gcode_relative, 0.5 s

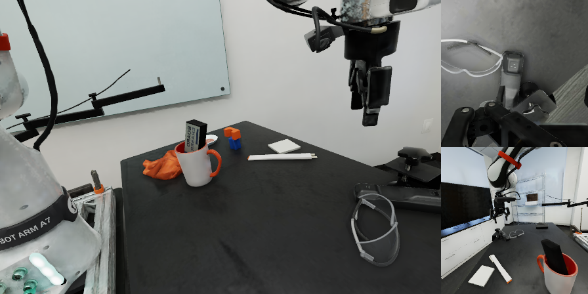R 616 -171 175, 4 0 -100, 69 73 3, 88. Camera 207 -422 347, 33 84 -43, 89 -43 -16

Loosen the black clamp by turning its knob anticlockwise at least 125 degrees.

G91 G1 X26.4 Y-26.9 Z-12.4 A-0.1 B0.7 C-5.4 S87.8
